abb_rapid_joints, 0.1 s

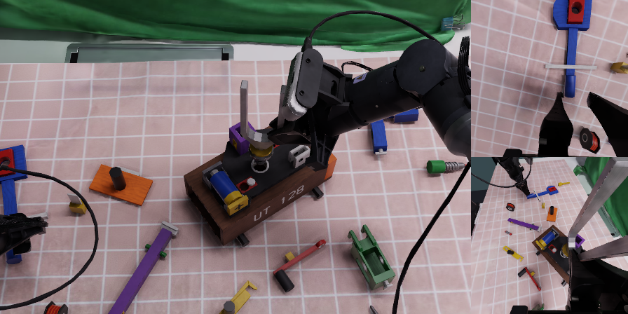R joints 13 118 -103 45 65 -82, 431 -32 174, 10 70 -71, 99 -14 1, 14. L joints 7 91 -48 2 37 -12, 310 349 54, 25 7 -97, 28 -96 0, 45. Camera -1 14 861, 49 1 -87, 3 -100 0
T_ROB_R: MoveAbsJ [13.1,118.3,-102.8,45.3,65.4,-82.3], vmax, fine, tool0;
T_ROB_R: g_MoveTo 13.8;
T_ROB_L: MoveAbsJ [7.2,90.8,-48.2,2.1,36.9,-11.7], vmax, fine, tool0;
T_ROB_L: g_MoveTo 44.7;

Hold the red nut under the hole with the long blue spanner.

T_ROB_R: g_MoveTo 0.0;
T_ROB_L: MoveAbsJ [7.4,93.4,-47.5,1.4,33.5,-11.5], vmax, fine, tool0;
T_ROB_L: g_MoveTo 47.0;
